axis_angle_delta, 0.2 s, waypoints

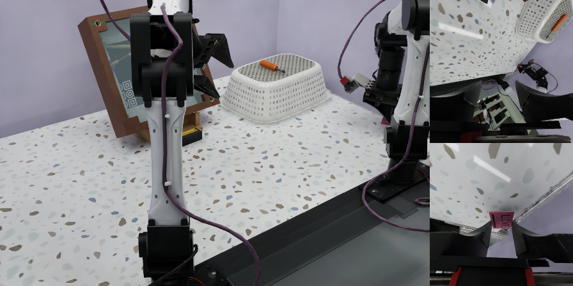R 170 -498 37, -1 1 -100, 48 -87 -2, 49. L 316 -18 223, 10 -52 -85, 43 -75 50, 83. Camera -515 570 654, 71 -49 -51, -57 -82 0

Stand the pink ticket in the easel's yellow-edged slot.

right position: 0.3 -0.4 1.4; rotation: -0.71 -0.61 -0.35 1.5; gripper: 3.0
left gripper: 8.4
